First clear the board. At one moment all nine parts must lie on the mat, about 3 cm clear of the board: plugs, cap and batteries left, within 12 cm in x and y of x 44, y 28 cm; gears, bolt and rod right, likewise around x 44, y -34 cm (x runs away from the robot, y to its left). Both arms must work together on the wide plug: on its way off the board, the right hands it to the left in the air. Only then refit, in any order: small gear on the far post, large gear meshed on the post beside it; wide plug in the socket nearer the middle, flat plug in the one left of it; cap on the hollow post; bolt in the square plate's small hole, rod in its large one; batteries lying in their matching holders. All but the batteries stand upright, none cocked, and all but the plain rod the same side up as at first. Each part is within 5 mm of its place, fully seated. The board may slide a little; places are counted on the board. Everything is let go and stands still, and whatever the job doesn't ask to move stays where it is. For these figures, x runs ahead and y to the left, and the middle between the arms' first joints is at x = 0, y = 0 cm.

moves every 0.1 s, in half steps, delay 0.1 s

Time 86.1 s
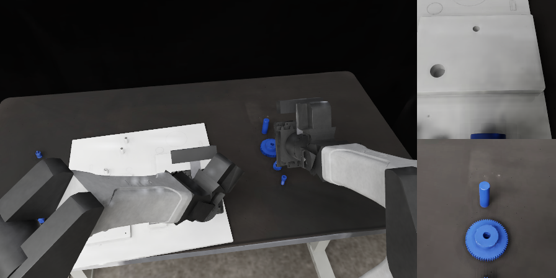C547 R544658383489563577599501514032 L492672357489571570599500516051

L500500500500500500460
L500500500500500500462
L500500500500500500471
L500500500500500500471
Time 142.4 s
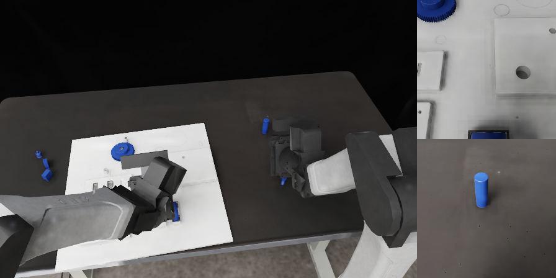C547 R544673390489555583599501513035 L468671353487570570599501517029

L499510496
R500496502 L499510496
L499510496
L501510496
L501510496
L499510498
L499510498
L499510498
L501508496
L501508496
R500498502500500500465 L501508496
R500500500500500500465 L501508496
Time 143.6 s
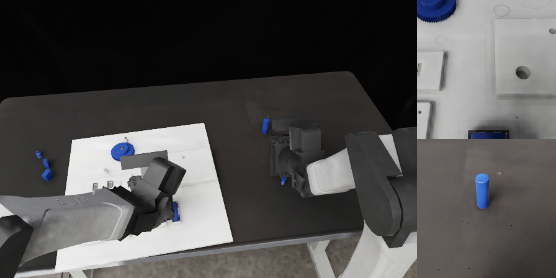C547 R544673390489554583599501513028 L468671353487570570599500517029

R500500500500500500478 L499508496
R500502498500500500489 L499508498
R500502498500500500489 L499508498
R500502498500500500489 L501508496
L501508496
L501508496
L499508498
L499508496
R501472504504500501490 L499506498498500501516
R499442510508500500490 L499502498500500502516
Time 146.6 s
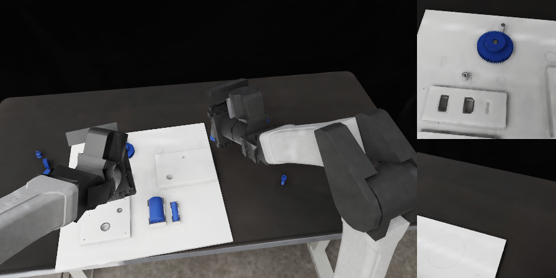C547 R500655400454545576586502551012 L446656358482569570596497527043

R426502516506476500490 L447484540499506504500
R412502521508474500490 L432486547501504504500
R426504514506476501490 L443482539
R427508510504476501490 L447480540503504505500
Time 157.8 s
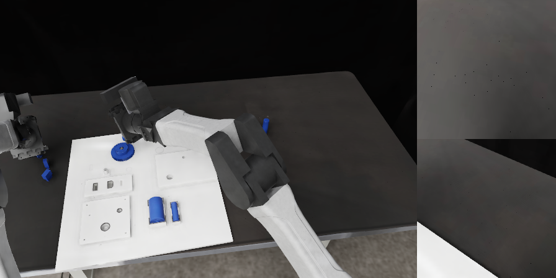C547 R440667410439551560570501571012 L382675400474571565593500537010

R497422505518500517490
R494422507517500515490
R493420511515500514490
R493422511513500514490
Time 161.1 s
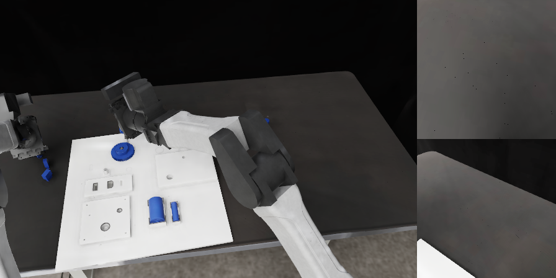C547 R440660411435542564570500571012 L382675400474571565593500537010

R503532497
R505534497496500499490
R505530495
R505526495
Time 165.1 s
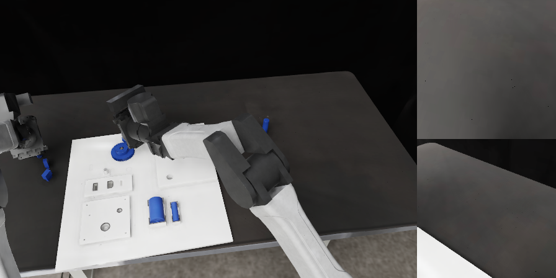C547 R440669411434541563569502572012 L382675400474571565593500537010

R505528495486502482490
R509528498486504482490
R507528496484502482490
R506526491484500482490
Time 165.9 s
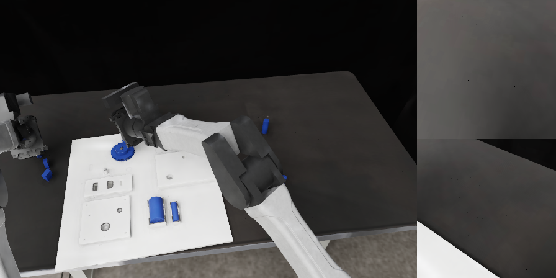C547 R439671411437551559570502572012 L382675400474571565593500537010

R509518490494500490490
R509518490494500490490
R509518490494502490490
R508518492494502492490
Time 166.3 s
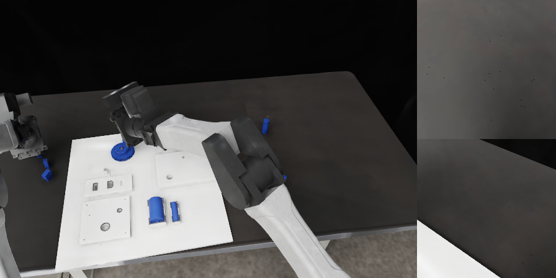C547 R439671411438551559570502572012 L382675400474571565593500537010

R510518492496500493490
R512518495496500493490
R510518494495500495490
R508518494495500495490
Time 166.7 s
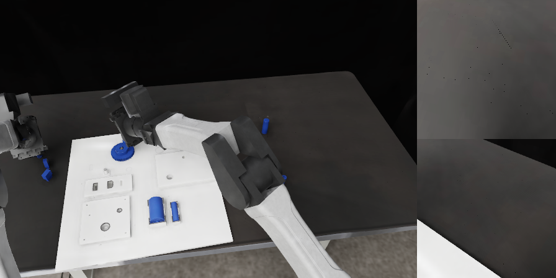C547 R439671411438552559570502572012 L382675400474571565593500537010

R508516494495500495490
R506516491495500495490
R508516494495500495490
R508516494495500495490
R496490501501500502514 L496454507506500501490
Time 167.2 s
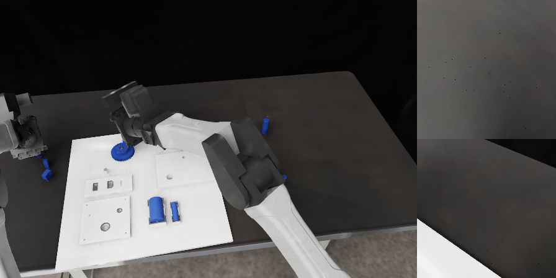C547 R439671411438552558569502572012 L382675400474571565593500537010

R482466508508498510514 L494408515511500505490
R482466508508498510513 L504382509511500505490
R479460511511498513500 L511358507511502505490
R476458513511498513500 L517362506511502505490
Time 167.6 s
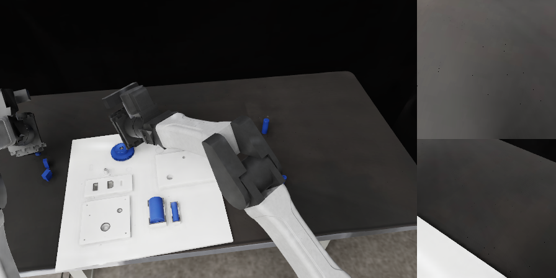C547 R440673411440555558570501571025 L382670400473571565593500537010

R486436505511498513500 L541404492510512502490
R496412499511498513500 L568452476508522502490
R504396493511500513500 L589490465502528500490
R523390481509502513500 L602504470506534501490
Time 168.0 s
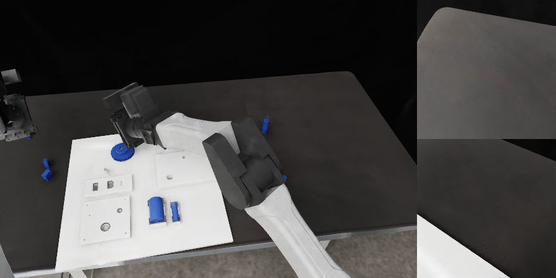C547 R441672410440556558570501571025 L385656398474566570594501534010

R536382478509504513500 L601492484514534503490
R542374480513506516500 L599476492519536505490
R545370487516510518500 L593462499525534506490
R551372494519514523500 L590460502529536507490
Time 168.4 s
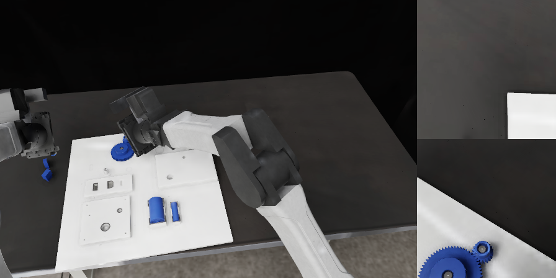C547 R451672401445564554571501571025 L400662390486568572598500519010

R555374502521518524500 L589464500528534505490
R554376506524520527500 L587478499524526504490
R549376510526520527500 L587488499518518502490
R545378511528520530500 L587494497516510502490
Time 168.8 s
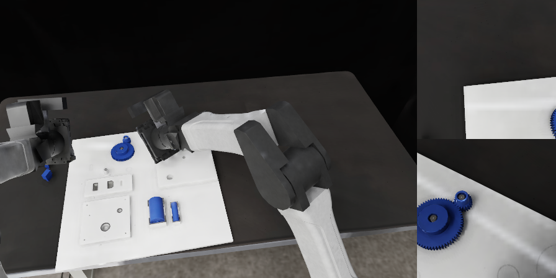C547 R466670393453570554576501565025 L413662387496562578600500505010

R544378515529520530500 L573492498514504502490
R546382516529520530500 L556490500512498501490
R546386516530522528500 L541486502513494499490
R546390516530522528500 L530486503511494499490
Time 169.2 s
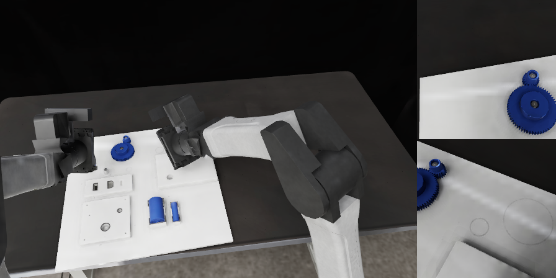C547 R479668387459572556581501558025 L426665385501561579600500498010

R544394515530520528500 L526488503508494500490
R546398514530520526500 L524492502506494500490
R547400516530520526500 L522492503506494500490
R548402514530520526500 L518496501504496499490
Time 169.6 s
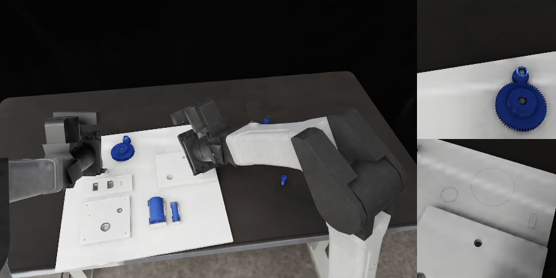C547 R493667381465573559586500551025 L430667384500561580600501499010

R550406515529520524500 L515498500
R550410513527520523500 L510496502
R553416509528518521500 L509494504
R557424504524518519500 L509490506
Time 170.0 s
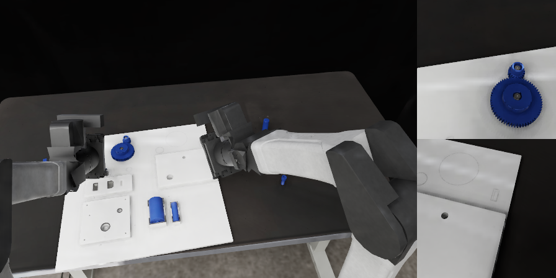C547 R505664377471573562591500542025 L431668383500561579600501500010

R560430501523518516500 L509490506
R560432501523518516500 L507490506
R560434501523518516500 L507492506
R562436499523518514500 L507492504
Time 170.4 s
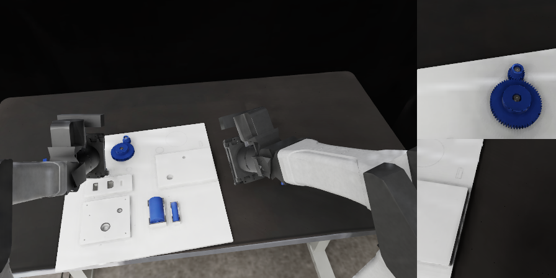C547 R518662371477574563594500534025 L431668383499560580600501500010

R562438501523516514500 L503494503
R562442499524516512500 L502496500
R560444499524514510500 L500496500
R553446501522512510500
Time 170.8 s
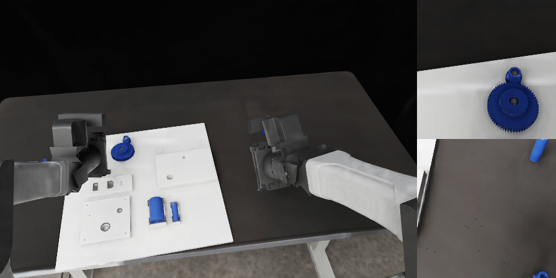C547 R533661365486575564597499522025 L432667384499559581600501501010

R542448506524508510500
R532450512524504510500
R514452520526500511500
R506454524524500510500
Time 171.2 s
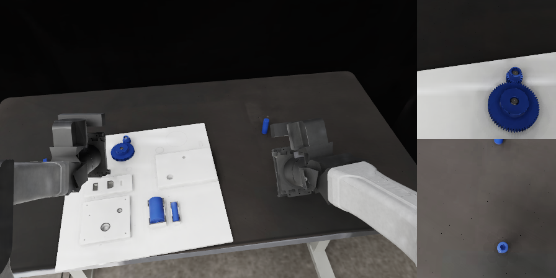C547 R543661361491577564599499515025 L432667384499559581600501501010

R501456527525498508500
R503456528525500508500
R503456530527500509500
R502456532527500509500
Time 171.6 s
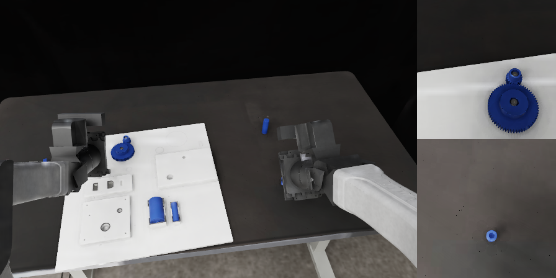C547 R546662358493579561599498513025 L432667384499559581600501501010

R502456533529500509500
R502456533529500509500
R499454535529498509500
R495452538529498509500
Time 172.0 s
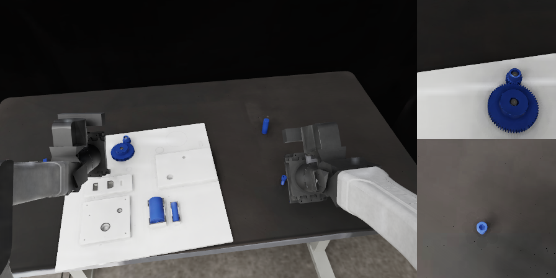C547 R548663357494580560599499511025 L432667384499559581600501501010

R490452541531496508500
R487450544533496508500
R487450544533496508500
R484448546533498508500
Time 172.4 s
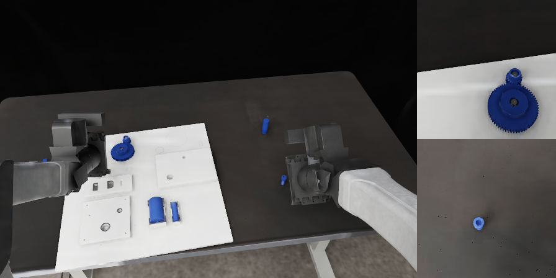C547 R549663356494580559599498511025 L432667384499559581600501501010

R486448546533498508500
R486452546531498508500
R489462543527498507500
R491474537521500505500
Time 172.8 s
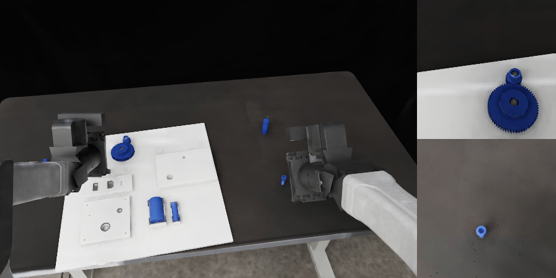C547 R548659358492576564599500512025 L432667384499559581600501501010

R495480530516500504500
R497486522512500503500
R498490514508500502500
R500494508
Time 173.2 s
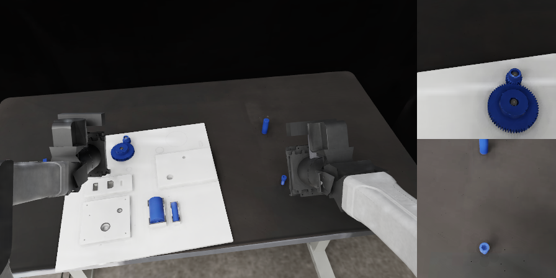C547 R547657361490572569599501513025 L432667384499559581600501501010

hold
hold
hold
hold
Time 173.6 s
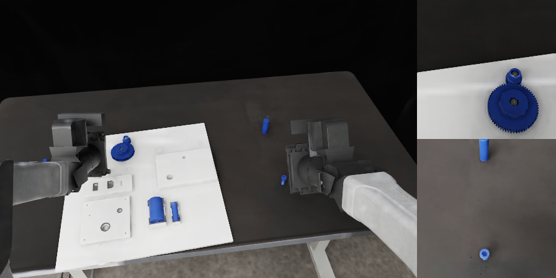C547 R547656362490570570599501513025 L432667384499559581600501501010

R497500522500500500513 L497510495
R492500548502500500513 L494520490498498501490
R488510573502500500506 L499526487498500500490
R485510593506500501500 L504524491502502499490
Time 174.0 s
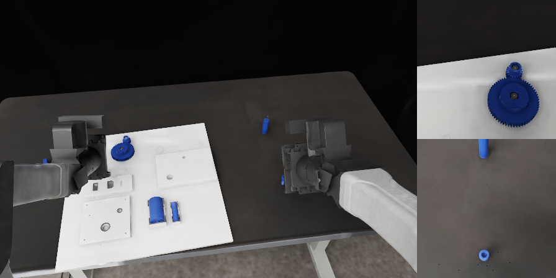C547 R547659364491572568599501513039 L432669382499561580600501501010

R485502591512500501500 L507516498505504497490
R487518569510500501500 L499510506506500500490
R491536545508500502500 L489504512505494503490
R495542530 L497504514504498499490
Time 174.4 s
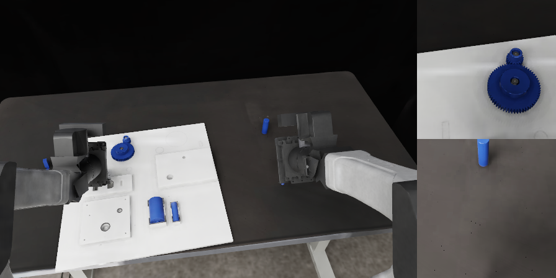C547 R546664374491573568599501513037 L432671380499561579600501501010

R496542517 L507506514503504497490
R496532509 L500508515502500499490
R496522509 L490508516503496503490
R496512509 L498508516502498500490
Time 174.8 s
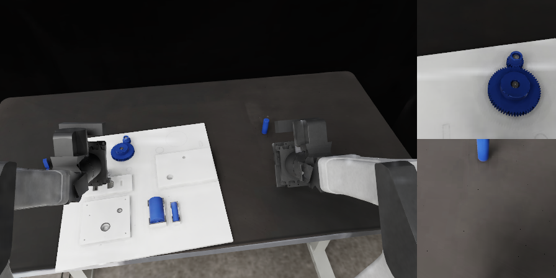C547 R546670375490572569599501513037 L432671380499560580600501501010

R496508507 L508508518503504497490
R497508503 L499508518502500499490
R496510501 L491506520501496502490
R496510499 L497506522502500500490
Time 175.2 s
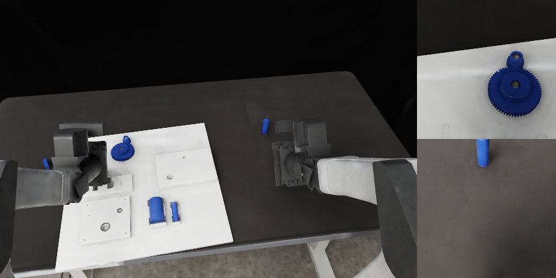C547 R545670377490570571599501513037 L432671381499560580600501501010

R497512497 L509504523503504497490
R499510498 L500504523502500499490
R499506498 L490502524503496503490
L490500524503496503490
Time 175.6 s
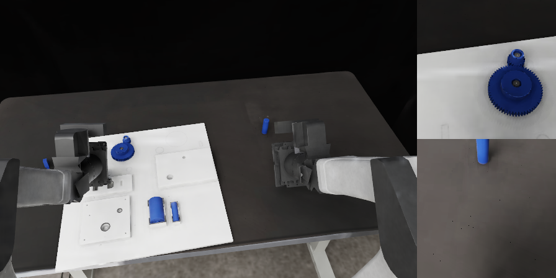C547 R545671376490571570599501513037 L432672381499561580600501501010

L498500522498500500490
L505500522495502497490
L507500522493504496490
L501500519490500499490
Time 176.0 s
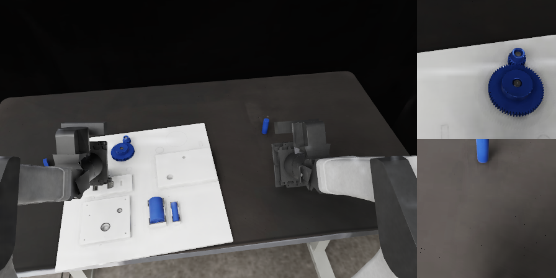C547 R545672376490571570599501513037 L432673381499563578600501501010

L496502517487498501490
L496504516485498500490
L499504512484500500490
L501504513488500499490
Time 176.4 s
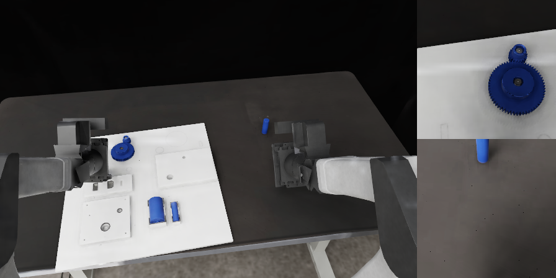C547 R545672376490571570599501513037 L432673381499568573600501501010

L501504513494500499490
L501506513
L501508513
L501508513
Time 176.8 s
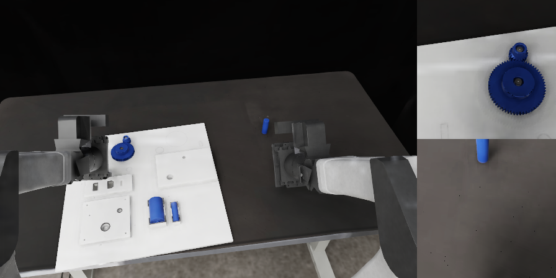C547 R545672376490571570599501513037 L432672381499571571600501501010

L501508513
L499504512
L499498512
L499496510
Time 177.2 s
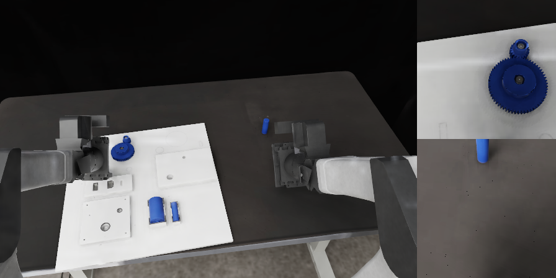C547 R545672376490571570599501513037 L432673381499572569600501501010

L499496510
L498496510
L499496510
R500500500500500500463 L499496510
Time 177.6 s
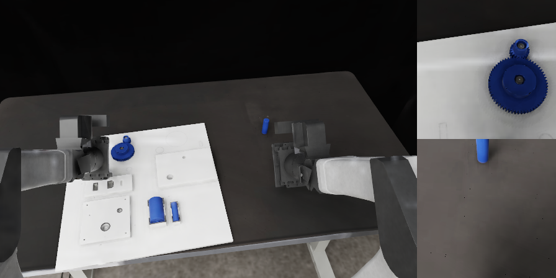C547 R545672376490571570599501513037 L432673382499572569600501501010

R500500500500500500463 L499498510
R500500500500500500477 L498496510
R500502500500500500491 L498496510
R500500500500500500491 L498496510
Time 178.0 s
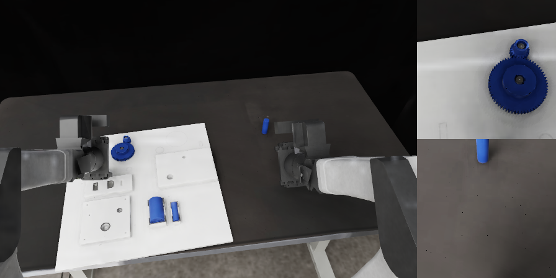C547 R545672376490571570599501513009 L432673382499572569600501501010

R500500500500500500491 L498496510
L498496510
L498496510
L499496510
L498496510
L498456516508500500490
L499416520512500501490
L498398514512500501490
L498384508516500500490
L500404506525500500490
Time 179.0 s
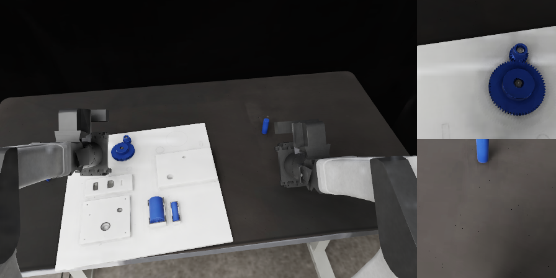C547 R545672376490571570599501513009 L432669383499573568600501501010

L500444500527500501490
L499488487516500500490
L499516481510500501490
L500510485510500501490
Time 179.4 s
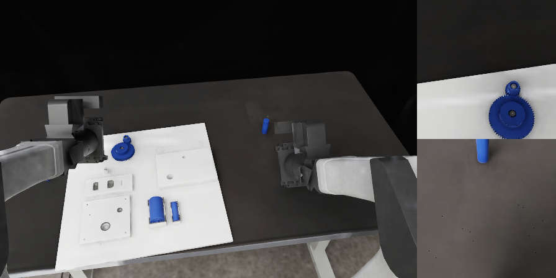C547 R545672376490571570599501513009 L432659385499563578600501501010

L500496494512500501490
L499490496510500501490
L500488494506500500490
L501492490
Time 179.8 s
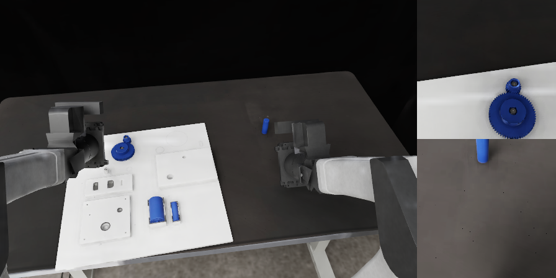C547 R545672376490571570599501513009 L432661386499560580600501501010

L500496485
L500496485
L500494492
L499494496
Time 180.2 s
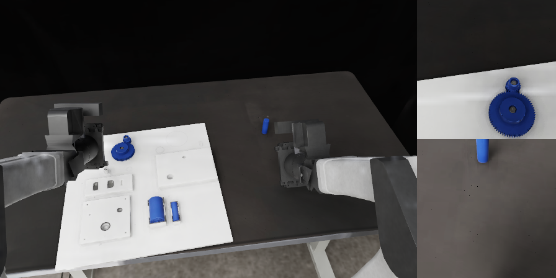C547 R545672376490571570599501513009 L432660384499560580600501501010

hold
hold
L500504498
L500504498
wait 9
L500514498
L500524500
L500528500
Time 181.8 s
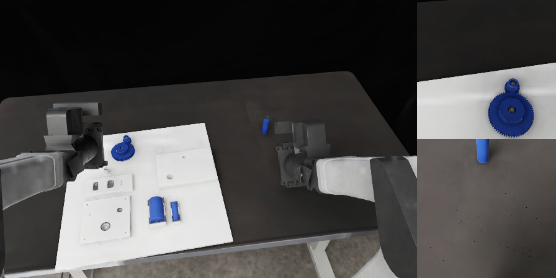C547 R545672376490571570599501513009 L432660384499559580600501501010

L499524506
L499522510
L499524510
L500526508
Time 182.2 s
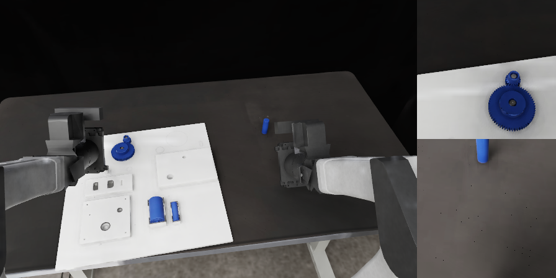C547 R545672376490571570599501513009 L432663383499560580600501501010

L500528508
L500524508
L499516510
L499508510
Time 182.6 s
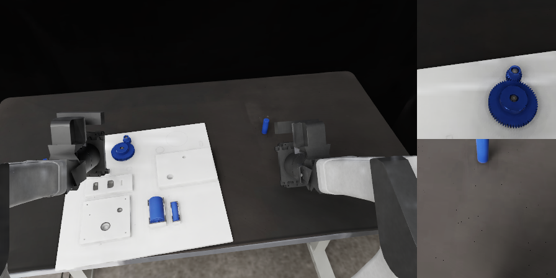C547 R545672376490571570599501513009 L432666383499560580600501501010

L499506510
L500508508
L500508508
L500508506
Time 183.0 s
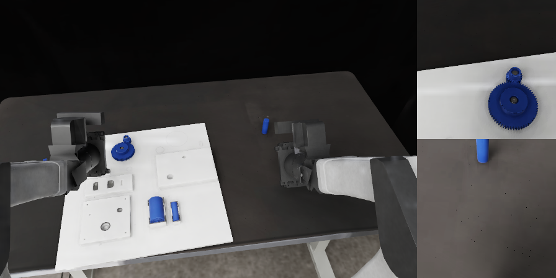C547 R545672376490571570599501513009 L432666383499559580600501501010

L501504504
hold
hold
hold
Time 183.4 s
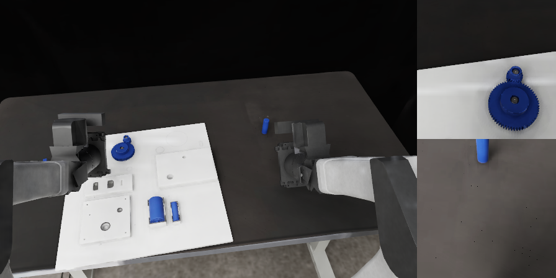C547 R545672376490571570599501513009 L432667384499560580600501501010

L499508498
L498518491
L503526486500502500490
L511534480499506498490
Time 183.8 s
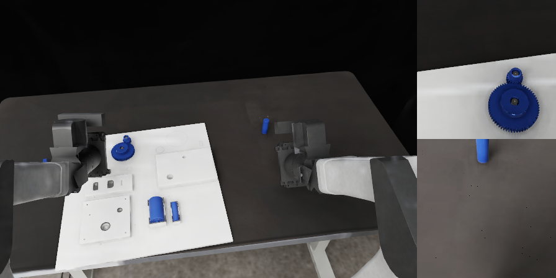C547 R545672376490571570599501513009 L432667384499559581600501501010

L503526488498500500490
L491516496500496502490
L499516496498500501490
L507516496497504497490
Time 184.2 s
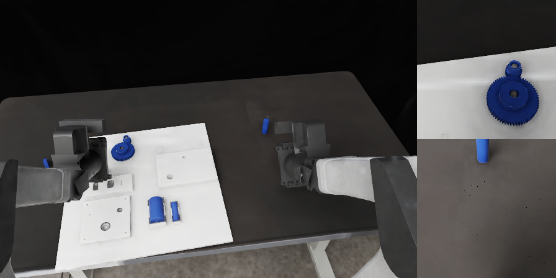C547 R545672376490571570599501513009 L432670383500558582600500500010

L501516494494500500490
L489518493493496502491
L498518493494498500490
L507518496492504498491
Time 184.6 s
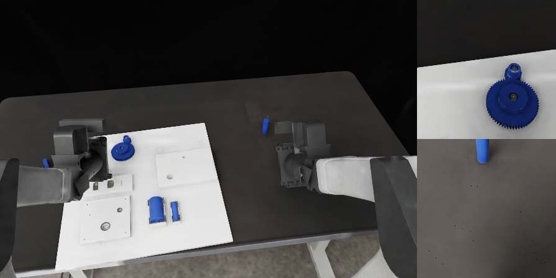C547 R545672376490571570599501513009 L432670384500557582600500500010

L503518497492500500491
L490518498493494504491
L497520497491498502491
L509516498492504498491
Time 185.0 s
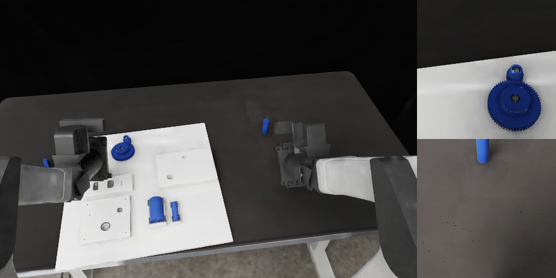C547 R545672376490571570599501513009 L432670384499556583600500501010

L502510499492502500491
L492512498493496502491
L492512498493496502491
L499512498487500501491
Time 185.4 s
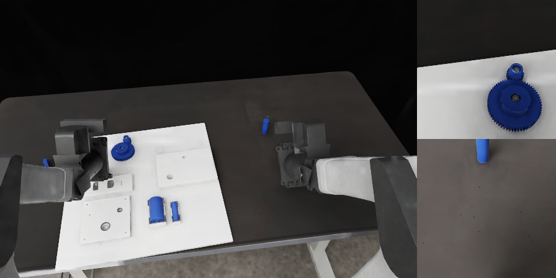C547 R545672376490571570599501513009 L432671385499557582600500501010

L507512498484504498491
L509514498482504498491
L501514494480500499491
L496516493477498502491
